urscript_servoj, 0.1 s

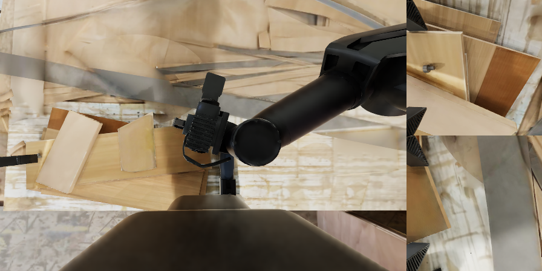R joints -67 -22 114 -135 -138 -47 -81, 187 28 46, 3 8 -100, -29 -95 -9, 103. L joints -32 112 -87 -91 86 30 -50, 93 558 66, 4 -50 -87, 9 -86 50, 103. Camera 146 14 561, 5 -2 -100, 0 -100 2
servoj([-1.1632, -0.3900, 1.9964, -2.3627, -2.4043, -0.8180, -1.4063]) # right
rq_move(0) # right
servoj([-0.5624, 1.9534, -1.5106, -1.5813, 1.5042, 0.5239, -0.8770]) # left
rq_move(0) # left

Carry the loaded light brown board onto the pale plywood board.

servoj([-1.1738, -0.4097, 1.9966, -2.3852, -2.4021, -0.8155, -1.4071]) # right
servoj([-0.5608, 1.9545, -1.5072, -1.5686, 1.4969, 0.5242, -0.8972]) # left
rq_move(1) # left
